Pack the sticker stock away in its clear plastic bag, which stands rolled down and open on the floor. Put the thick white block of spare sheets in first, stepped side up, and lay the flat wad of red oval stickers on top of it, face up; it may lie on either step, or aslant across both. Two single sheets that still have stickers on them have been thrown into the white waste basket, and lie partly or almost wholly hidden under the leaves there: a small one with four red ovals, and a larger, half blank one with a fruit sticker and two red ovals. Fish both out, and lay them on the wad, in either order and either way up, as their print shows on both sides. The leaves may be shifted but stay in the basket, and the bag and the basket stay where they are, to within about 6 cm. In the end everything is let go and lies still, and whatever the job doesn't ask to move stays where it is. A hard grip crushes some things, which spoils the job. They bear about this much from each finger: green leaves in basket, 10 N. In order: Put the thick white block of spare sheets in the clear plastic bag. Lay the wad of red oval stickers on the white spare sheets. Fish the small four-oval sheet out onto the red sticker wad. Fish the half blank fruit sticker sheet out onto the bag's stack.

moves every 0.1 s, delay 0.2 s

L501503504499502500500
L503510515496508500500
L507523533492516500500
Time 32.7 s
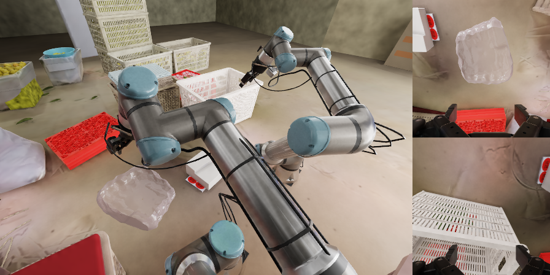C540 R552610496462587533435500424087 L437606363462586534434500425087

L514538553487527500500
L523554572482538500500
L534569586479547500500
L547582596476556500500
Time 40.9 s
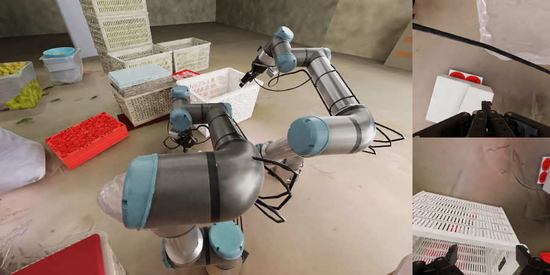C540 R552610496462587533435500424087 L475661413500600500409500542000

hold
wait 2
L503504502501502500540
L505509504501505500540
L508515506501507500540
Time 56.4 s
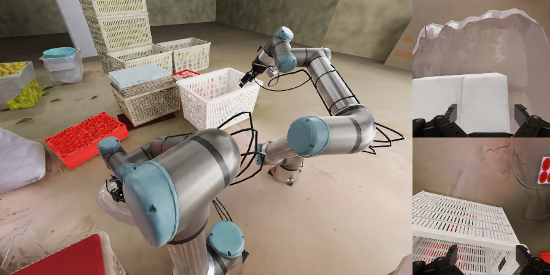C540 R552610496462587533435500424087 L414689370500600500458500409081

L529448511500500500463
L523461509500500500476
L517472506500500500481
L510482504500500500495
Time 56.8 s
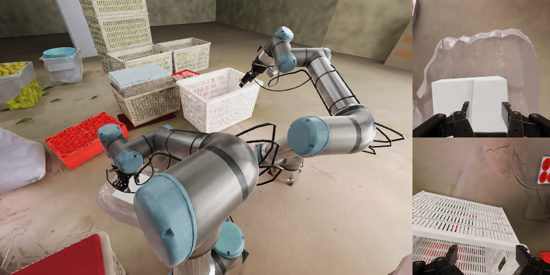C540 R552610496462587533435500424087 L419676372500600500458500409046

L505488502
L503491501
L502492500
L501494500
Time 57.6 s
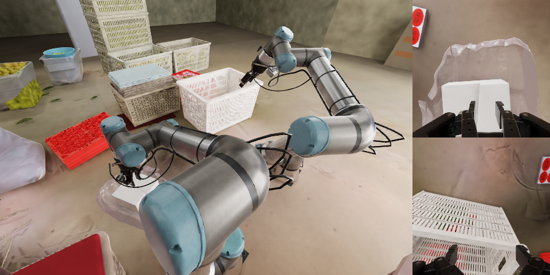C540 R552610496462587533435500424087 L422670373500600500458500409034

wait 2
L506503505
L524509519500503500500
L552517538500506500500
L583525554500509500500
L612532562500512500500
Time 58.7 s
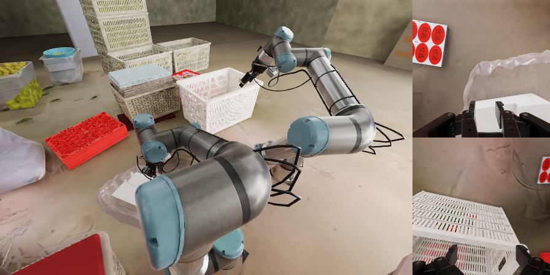C540 R552610496462587533435500424087 L446677389500600500450500413034

L612533517500511500500
L589527509500509500500
L560518503499506500500
L535511500499504500500
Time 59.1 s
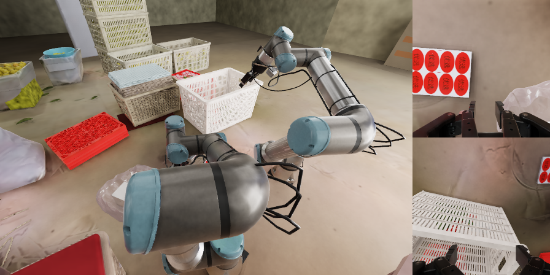C540 R552610496462587533435500424087 L473685396500600500442500418034

L518506499
L509503499
L504502499
L502501499
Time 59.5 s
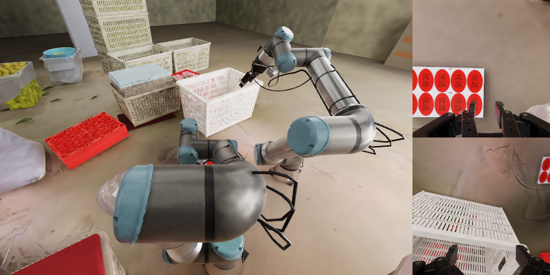C540 R552610496462587533435500424087 L484689397500600500439500421034

hold
hold
hold
hold
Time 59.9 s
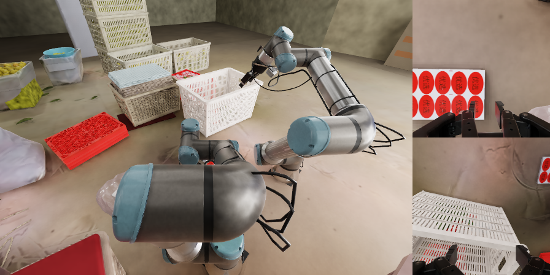C540 R552610496462587533435500424087 L485689397500600499439500421034

L499511501
L499534503
L499556503500501500500
L499561501
L500549500
L500533498
L500518499
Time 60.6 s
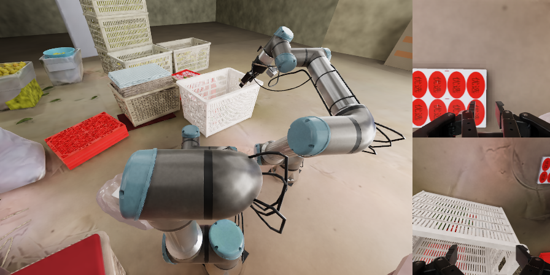C540 R552610496462587533435500424087 L485699398500600499438500421034

L500509499
L500504500
L500502500
hold
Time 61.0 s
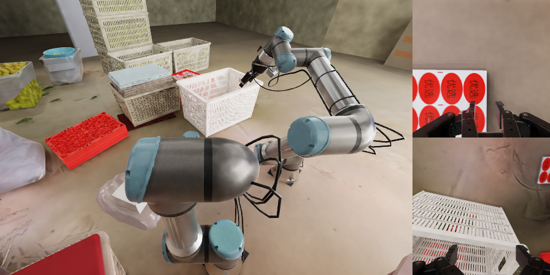C540 R552610496462587533435500424087 L485705397500600499438500422034

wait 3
L500504500
L500508500
L500509500
L500510500
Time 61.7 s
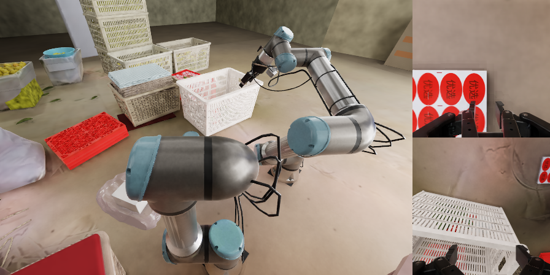C540 R552610496462587533435500424087 L485706397500600499438500422034

L500507500500500500466
L500505500500500500466
L500503500500500500466
hold
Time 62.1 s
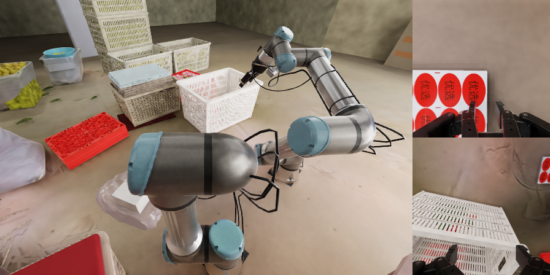C540 R552610496462587533435500424087 L485708397500600499438500422034

L500501500500500500480
L500500500500500500491
L500500500500500500491
L500500500500500500491
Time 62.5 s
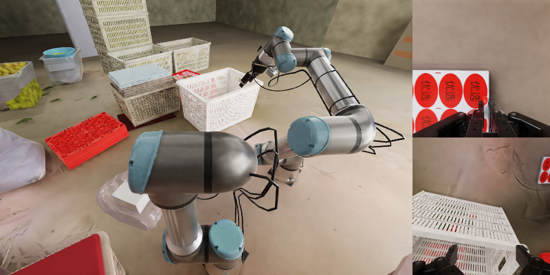C540 R552610496462587533435500424087 L485708397500600499438500422009

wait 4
L502485503
L504470505
L508452511
L512439516
L515429520
L518422522
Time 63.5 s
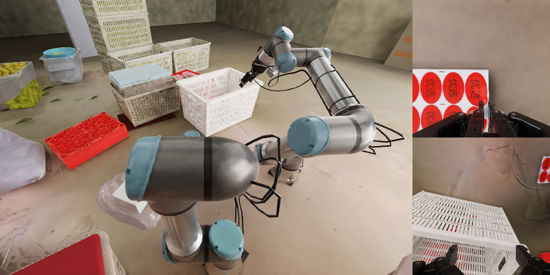C540 R552610496462587533435500424087 L486701399500600499438499422009

L519418524
L520415525
L521414525
L516434519
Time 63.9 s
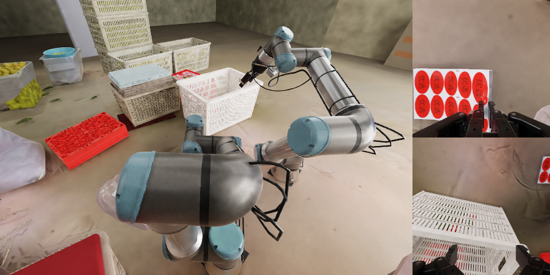C540 R552610496462587533435500424087 L489686403500600499438499422009

L516434519
L512449515
L510458512
L507468509
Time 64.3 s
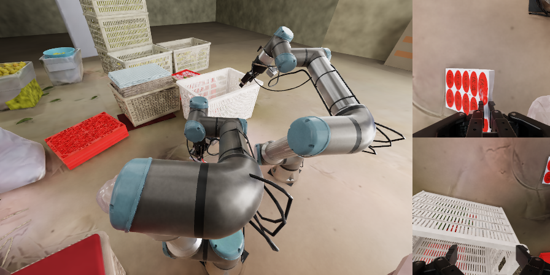C540 R552610496462587533435500424087 L494667409500600499438499422009

L505477506
L504482505
L503485504
L503486503
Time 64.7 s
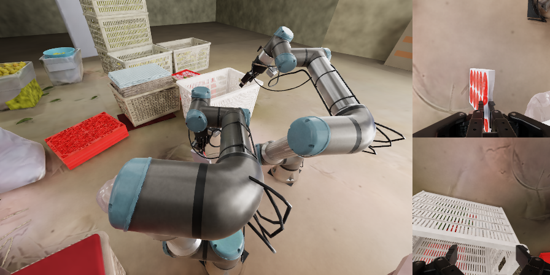C540 R552610496462587533435500424087 L495660411500600499438499422009

L503487503
L503487503
L503487503
L502467503501508500491
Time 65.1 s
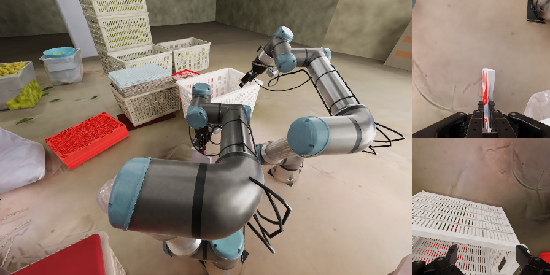C540 R552610496462587533435500424087 L496657412500600499438499422009

L501448502501516500491
L499429500501524500491
L497417498501529500491
L489414491501532500491
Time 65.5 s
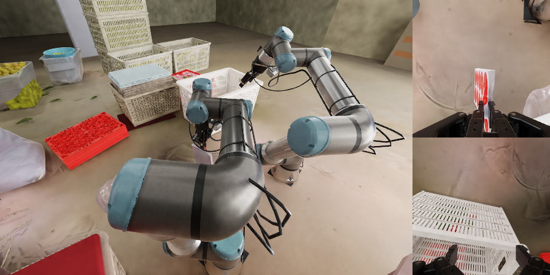C540 R552610496462587533435500424087 L496651412500600499434499425009

L481414484500533500491
L468420472500533500491
L472440475500525500491
L464445468500525500491
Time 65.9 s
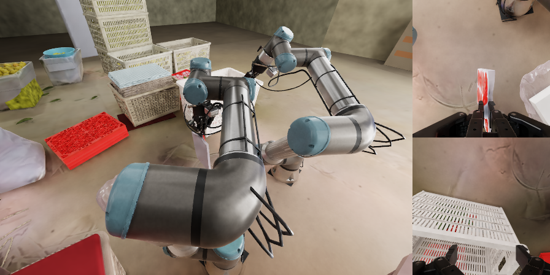C540 R552610496462587533435500424087 L494631411500600499417500445009

L457449462500524500491
L449447455501526500491
L443445450501528500491
L455457460501522500491
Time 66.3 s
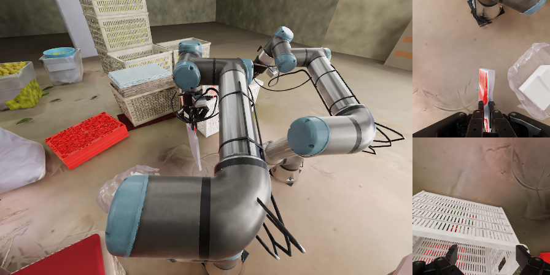C540 R552610496462587533435500424087 L486617403500600499407499464009

L454457458500523500491
L452456457500524500491
L446451453500526500491
L442448449500528500491
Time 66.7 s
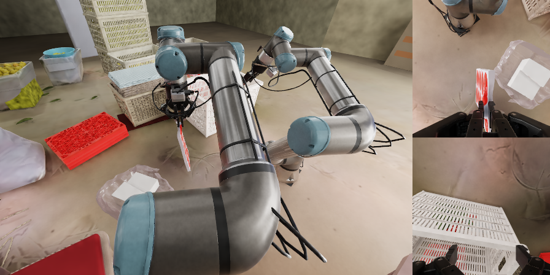C540 R552610496462587533435500424087 L474606393500600500401500485009

L454459460500522500491
L453458458500522500491
L452457457500523500491
L447452452500526500491
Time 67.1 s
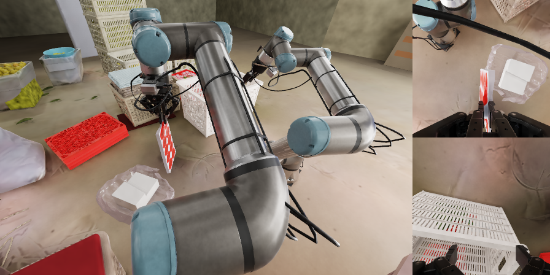C540 R552610496462587533435500424087 L460594381500600500400500508009

L442448448500528500491
L455459459500522500491
L453458458500522500491
L467470470500516500491
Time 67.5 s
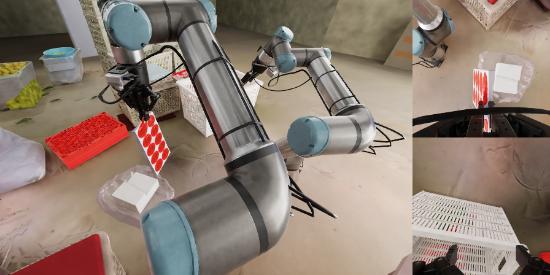C540 R552610496462587533435500424087 L447582370500600499404500529009

L477479479501511500491
L487487487501506500491
L493493493501503500491
L497496497
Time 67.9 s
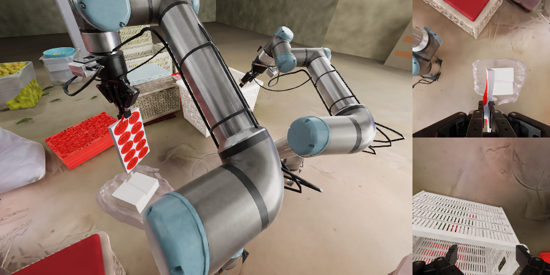C540 R552610496462587533435500424087 L440576364500600500408500540009

L499498498
hold
hold
hold
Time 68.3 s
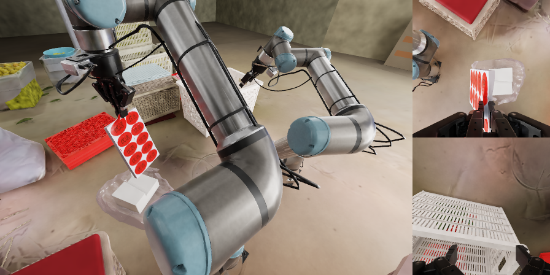C540 R552610496462587533435500424087 L439575362500600500409500542009

hold
hold
hold
hold
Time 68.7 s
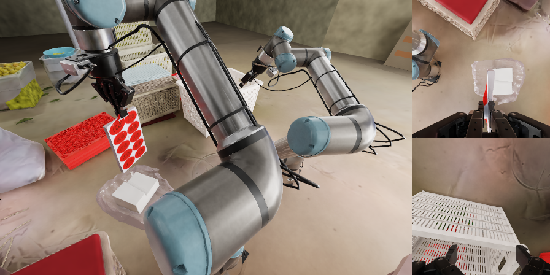C540 R552610496462587533435500424087 L439575362500600500409500542009

hold
hold
hold
hold
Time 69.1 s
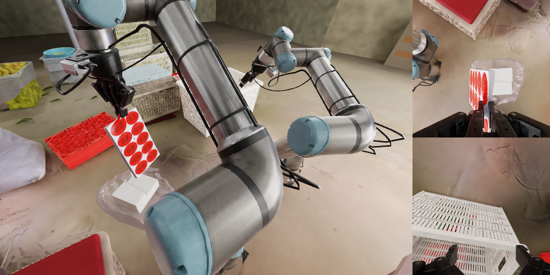C540 R552610496462587533435500424087 L439575362500600500409500542009

hold
hold
hold
hold
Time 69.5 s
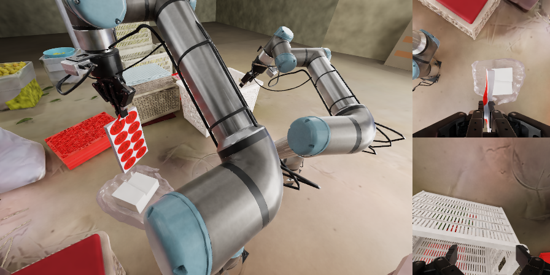C540 R552610496462587533435500424087 L439575362500600500409500542009

hold
hold
hold
hold
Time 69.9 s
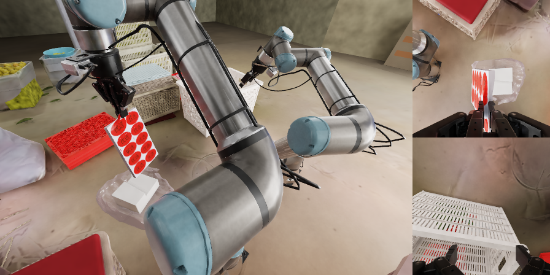C540 R552610496462587533435500424087 L439575362500600500409500542009

hold
hold
hold
hold
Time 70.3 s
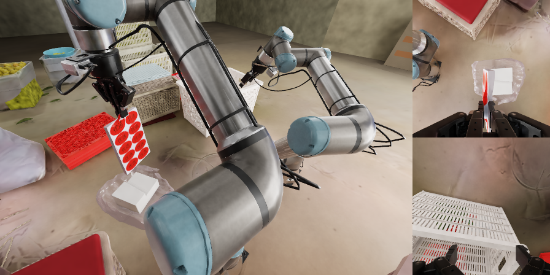C540 R552610496462587533435500424087 L439575362500600500409500542009

hold
hold
hold
hold
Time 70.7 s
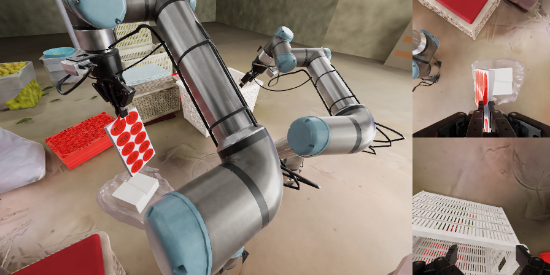C540 R552610496462587533435500424087 L439575362500600500409500542009

hold
hold
hold
hold
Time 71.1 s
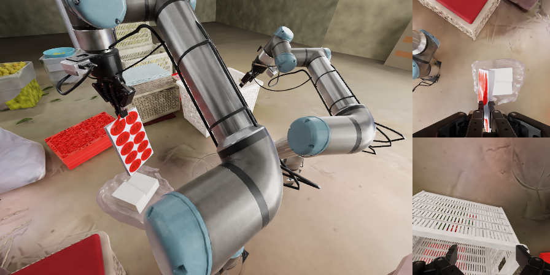C540 R552610496462587533435500424087 L439575362500600500409500542009

hold
hold
hold
hold
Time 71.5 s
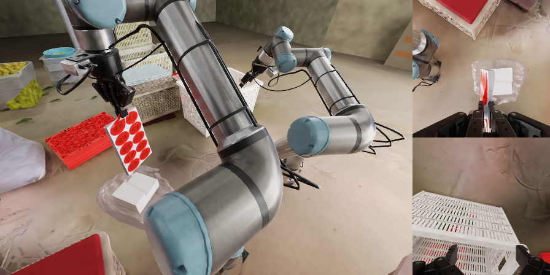C540 R552610496462587533435500424087 L439575362500600500409500542009

hold
hold
hold
hold
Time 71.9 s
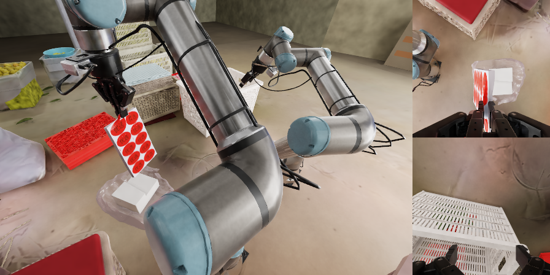C540 R552610496462587533435500424087 L439575362500600500409500542009

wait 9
L499503501
L497511504
L495525507
L493541510
L491558512
L491575512
L492590511
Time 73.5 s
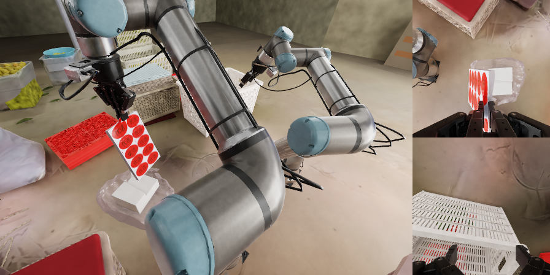C540 R552610496462587533435500424087 L438580364500600500409500542009

L494601508
L498610503
L502614498
L506613493
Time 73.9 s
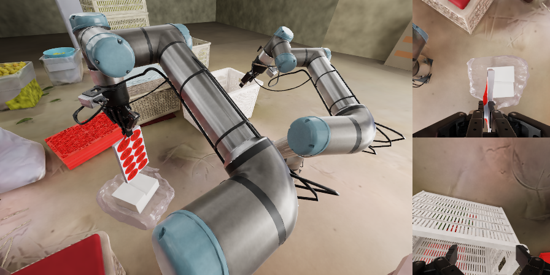C540 R552610496462587533435500424087 L436603367500600500409500542009

L509608488
L510597486
L510581486
L509561488
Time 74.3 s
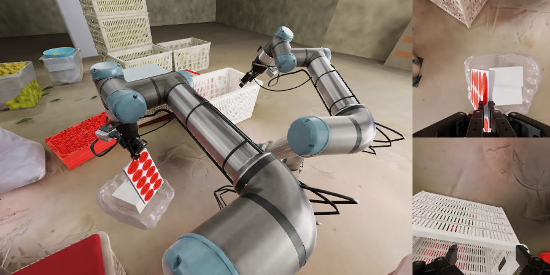C540 R552610496462587533435500424087 L437627366500600500409500542009

L506540491
L504523495
L502512497
L501506498
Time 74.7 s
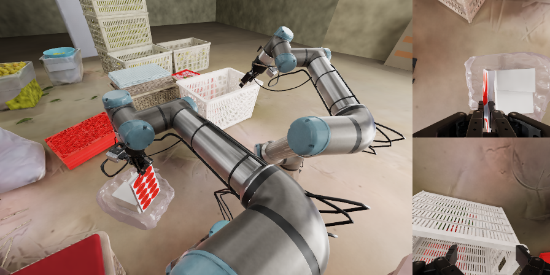C540 R552610496462587533435500424087 L439643363500600500409500542009

L501503499
hold
hold
hold
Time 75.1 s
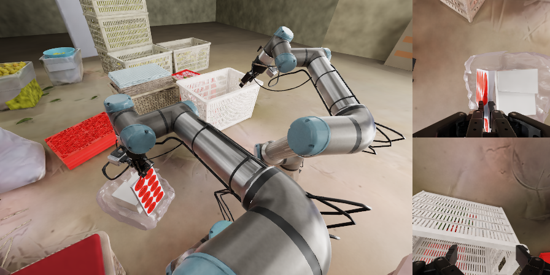C540 R552610496462587533435500424087 L439645362500600500409500542009

L495502504
L480508514
L457520528
L431535542
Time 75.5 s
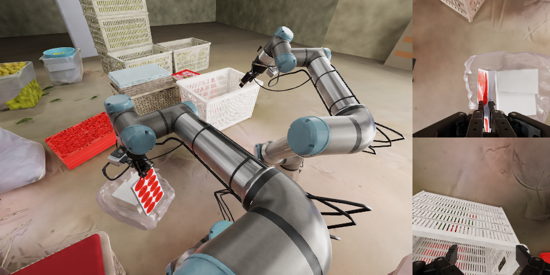C540 R552610496462587533435500424087 L439645362500600500409500542009

L407553551
L421547541
L410561540
L405574536
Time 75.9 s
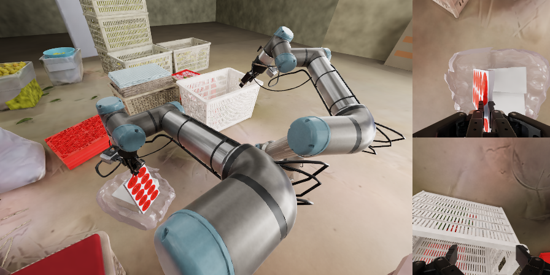C540 R552610496462587533435500424087 L425652371500600500409500542009

L424561527
L422570522
L429569516
L441560511
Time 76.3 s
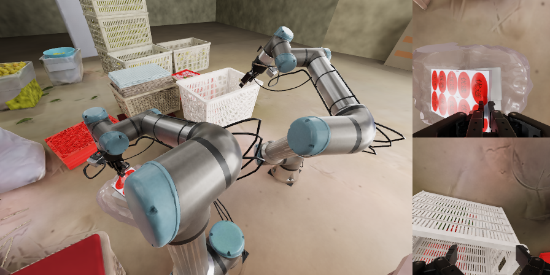C540 R552610496462587533435500424087 L404668379500600500409500542009

L457544507
L473528504
L485515503
L492507502
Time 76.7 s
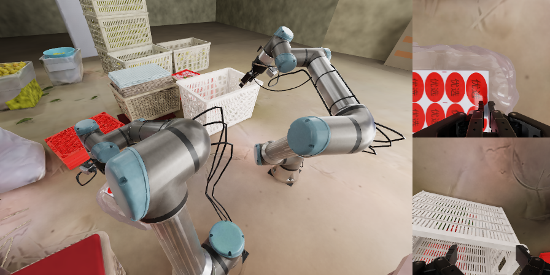C540 R552610496462587533435500424087 L390682382500600500409500542009

L496503501
L498501501
hold
hold
